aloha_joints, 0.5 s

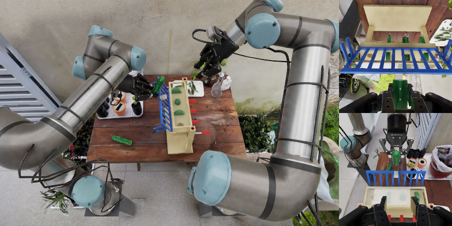R joints 74 -101 79 -56 -59 67, 390 -132 487, -4 55 -84, 100 7 -1, 48. L joints 63 -87 89 49 -224 -139, 374 43 376, 6 -84 -54, 100 7 -1, 27. Camera -134 -17 1036, 52 0 -85, 0 -100 0
[1.094, -1.518, 1.551, 0.858, -3.904, -2.421, 0.31, 1.300, -1.767, 1.385, -0.969, -1.032, 1.170, 0.55]

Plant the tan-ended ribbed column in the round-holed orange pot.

[0.760, -1.324, 1.123, 1.285, -4.337, -2.538, 0.30, 1.299, -1.767, 1.385, -0.969, -1.032, 1.169, 0.54]
